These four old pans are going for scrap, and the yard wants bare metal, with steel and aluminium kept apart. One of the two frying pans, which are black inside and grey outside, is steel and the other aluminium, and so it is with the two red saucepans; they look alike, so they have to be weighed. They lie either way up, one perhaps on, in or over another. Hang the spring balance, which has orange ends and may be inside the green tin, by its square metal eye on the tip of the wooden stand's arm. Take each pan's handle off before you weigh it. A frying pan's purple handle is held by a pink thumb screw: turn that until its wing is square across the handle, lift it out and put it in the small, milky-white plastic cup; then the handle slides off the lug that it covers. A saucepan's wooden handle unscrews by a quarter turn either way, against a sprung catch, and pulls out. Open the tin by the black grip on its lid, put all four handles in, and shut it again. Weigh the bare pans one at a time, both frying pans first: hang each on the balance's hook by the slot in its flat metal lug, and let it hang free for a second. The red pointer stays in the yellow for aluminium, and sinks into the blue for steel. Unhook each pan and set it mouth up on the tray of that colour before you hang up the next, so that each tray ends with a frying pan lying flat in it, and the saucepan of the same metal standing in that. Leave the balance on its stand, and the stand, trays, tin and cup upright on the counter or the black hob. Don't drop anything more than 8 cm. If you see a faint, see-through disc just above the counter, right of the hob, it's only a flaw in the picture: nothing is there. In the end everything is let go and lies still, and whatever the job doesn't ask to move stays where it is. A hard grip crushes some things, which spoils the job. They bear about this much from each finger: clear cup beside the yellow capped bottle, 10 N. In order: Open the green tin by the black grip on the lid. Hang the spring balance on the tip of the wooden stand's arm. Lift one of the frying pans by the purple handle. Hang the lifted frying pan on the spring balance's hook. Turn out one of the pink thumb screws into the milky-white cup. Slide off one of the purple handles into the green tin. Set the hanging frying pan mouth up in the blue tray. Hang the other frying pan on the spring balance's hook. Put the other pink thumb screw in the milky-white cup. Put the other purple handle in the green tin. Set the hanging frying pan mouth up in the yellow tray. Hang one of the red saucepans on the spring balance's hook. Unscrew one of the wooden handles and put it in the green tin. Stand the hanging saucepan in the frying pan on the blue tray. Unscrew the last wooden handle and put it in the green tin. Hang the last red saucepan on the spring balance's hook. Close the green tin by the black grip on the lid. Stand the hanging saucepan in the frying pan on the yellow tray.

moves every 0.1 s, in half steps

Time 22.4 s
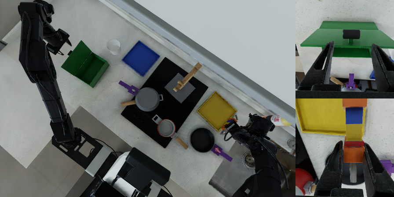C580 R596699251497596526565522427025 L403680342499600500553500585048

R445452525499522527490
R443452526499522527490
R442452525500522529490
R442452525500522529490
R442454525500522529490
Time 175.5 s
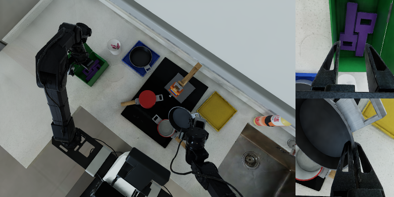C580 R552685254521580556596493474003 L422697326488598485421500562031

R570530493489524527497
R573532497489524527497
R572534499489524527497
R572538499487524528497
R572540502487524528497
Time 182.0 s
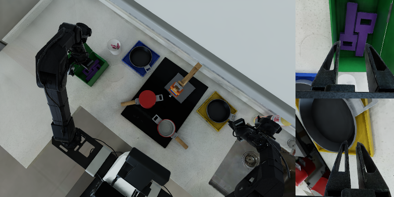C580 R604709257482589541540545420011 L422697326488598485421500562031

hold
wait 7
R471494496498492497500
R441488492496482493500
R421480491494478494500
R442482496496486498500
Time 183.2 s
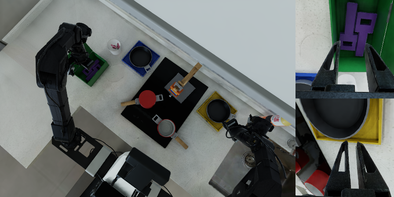C580 R594708256480591536550541424011 L422697326488598485421500562031

R445484494495486496500
R436484490494482494500
R418482490495478496500
R442484493496486498500
R444486492495486496504
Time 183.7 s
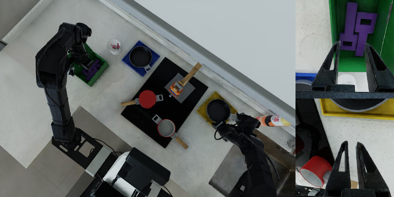C580 R581705254479593530561536429012 L422697326488598485421500562031

R437484489494482494500
R419480487494478494500
R443484490497486495500
R443486490495486496500
R437486489494482494500
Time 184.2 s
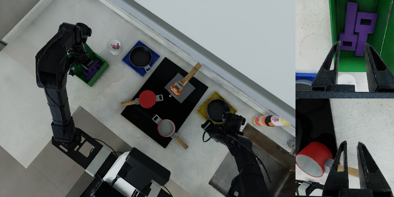C580 R566701252480595522572530437014 L422697326488598485421500562031

R421480491493478497500
R443484490496486498500
R444486492495486496500
R437482492496482493500
R421480491494478494500
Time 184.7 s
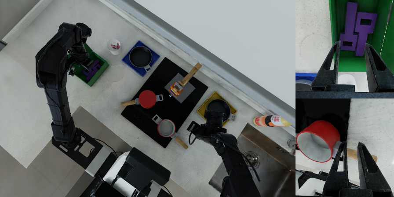C580 R552699249481597515581524446014 L422697326488598485421500562031

R446484495498486497500
R446486495498484497506
R438486494494482494506
R421482493494478494500
R445490497497484495500
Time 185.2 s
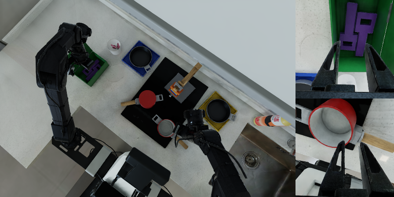C580 R536695248483598507590518459019 L422697326488598485421500562031

R443492495495482496500
R436492495493478493500
R422492495493474493500
R421496498493470493505
R422502499490468492505
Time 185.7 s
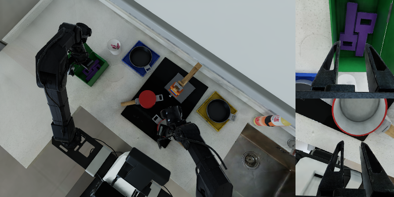C580 R522693246488599498596511475021 L422697326488598485421500562031

R441504502494476494500
R451516506493474493500
R460524508492468491500
R468522510494478494500
R488526508497486495506
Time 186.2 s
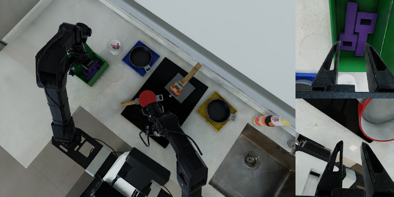C580 R510698247496599488600504499025 L422697326488598485421500562031

R506524513498488494506
R508522512497490495500
R510524510498492497500
R508520509498494497500
R510516508
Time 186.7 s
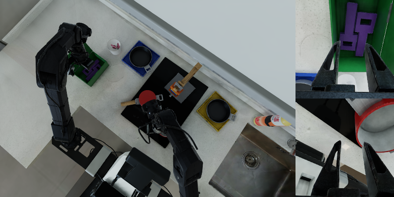C580 R511702249499599486600502507029 L422697326488598485421500562031

R507514507499496498500
R507514507498494497500
R507514507498494497500
R505512504
R504506502
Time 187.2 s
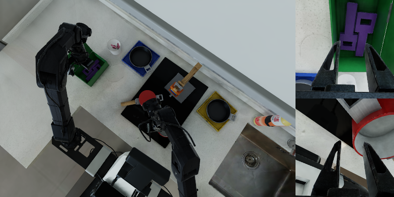C580 R512705250501599484599501512029 L422697326488598485421500562031

R504500502
hold
hold
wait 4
R501516497
R501528494503498501500
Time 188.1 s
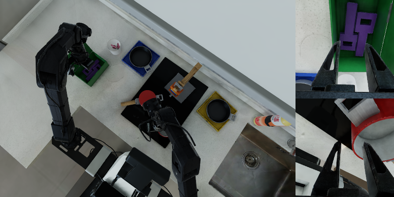C580 R512706251501599486599500511029 L422697326488598485421500562031

R505530489
R505524489499500498493
R503518493499500498493
R501516494
R501516494
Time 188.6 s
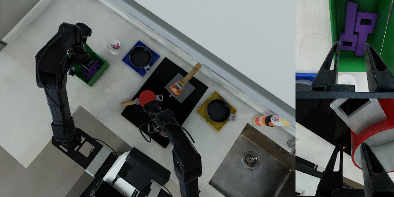C580 R513713249502599486599500512023 L422697326488598485421500562031

R501516494
R501512494
R501510497
R501508497
R501506497500500500477
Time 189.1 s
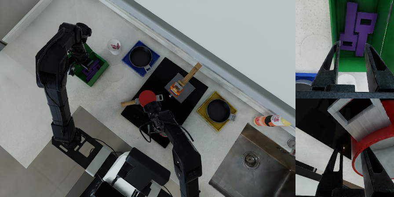C580 R513715249502599486599500512016 L422697326488598485421500562031

R501502497498500501477
R501500497498500501491
hold
hold
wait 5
R500474500
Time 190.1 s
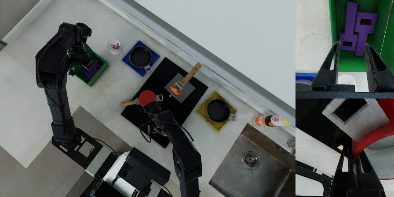C580 R513715248502599485599500512004 L422697326488598485421500562031

R502450499
R502440503509514499497
R502440506516528499497
R503452501517532500497
R504468495514534503497
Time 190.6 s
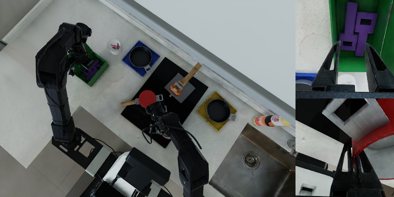C580 R515706248500600491600499491004 L422697326488598485421500562031

R506476494512536504497
R508476494512536504497
R509476499513536505497
R510476500513536505497
R510478500513536505497
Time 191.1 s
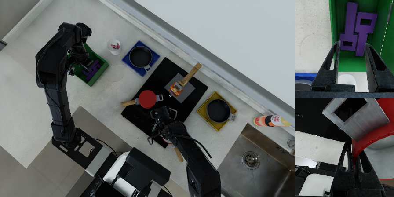C580 R517702248496600501591504458004 L422697326488598485421500562031

R508480502513536505497
R508480502513536508497
R509480503513536508497
R511480505513538508497
R509482506513536508497
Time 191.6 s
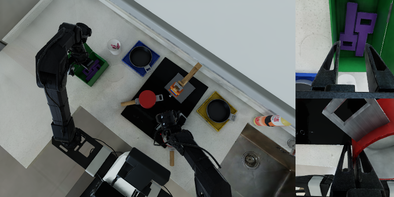C580 R520699248492599512571514431004 L422697326488598485421500562031

R509484506513536508497
R510484508513536508497
R510484508513536508497
R510484510513536508497
R510484510513534508497 L525500483495508489500
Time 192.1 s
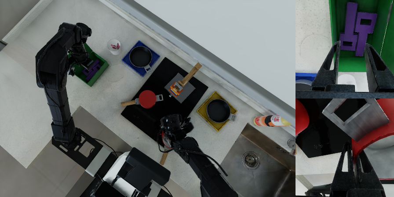C580 R523697249491597522543524413004 L423697326489598485422501562031

R510486510513532508497 L550500466492514477500
R506486508510522508497 L547500466491512480500
R505488511510522508497 L546498464492514481500
R506488513511528509497 L554500459489518476500
R505488511510522508497 L546500464489514481500
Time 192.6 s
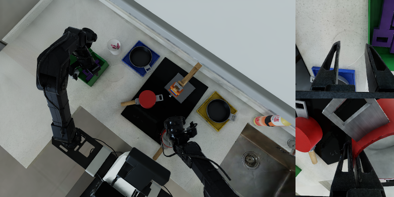C580 R525696251491595530519531407004 L435697318506597477432521570031

R507486510511522505497 L546500464489512481504
R507486514512528507497 L556500457489516476500
R503486512510522508497 L547500463492514481500
R505488514511522509497 L547500463491512480500
R507488514511528509497 L557500459488514475500
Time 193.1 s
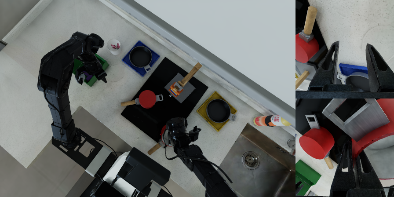C580 R527696253494593537496537407004 L448697309522592467446539574034

R506488513512524507497 L546502464489514481500
R505488514512522507497 L546502464489514481500
R506488515512526511497 L556500457487514477500
R506488515511522509497 L547500463489512481500
R506488515510524508497 L547502463488514482506
